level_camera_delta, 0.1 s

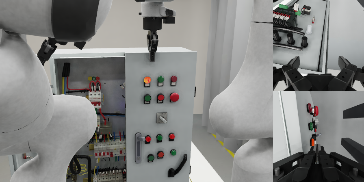R 63 154 1049, 0 100 -1, 12 -1 -99, 1. L -298 145 761, -58 82 1, 16 13 -98, 85. Camera 547, 0 27 96, 100 0 0

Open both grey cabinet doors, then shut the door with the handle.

R492497510501500500499 L500500500500500500501
